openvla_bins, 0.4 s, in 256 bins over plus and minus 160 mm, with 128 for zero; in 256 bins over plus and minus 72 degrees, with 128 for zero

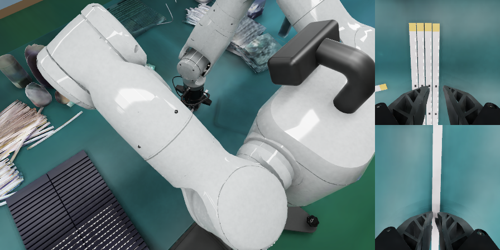R 25 -72 959, -1 51 86, -85 -45 26, 8. L -92 61 850, 0 51 86, -70 61 -37, 18. Camera 798, 0 -51 -86

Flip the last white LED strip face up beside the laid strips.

128 123 120 128 128 128 17 128 128 128 128 128 128 60
